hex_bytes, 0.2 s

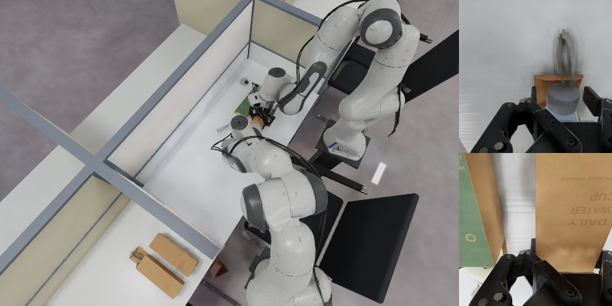R 155 1128 603, -13 97 -20, 82 0 -57, 67. L 77 1140 495, 11 98 16, -82 0 57, 66. Camera 1166, 0 93 36, 100 0 0

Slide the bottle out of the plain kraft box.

8028058028008008003B87F47F7800800800800B3F
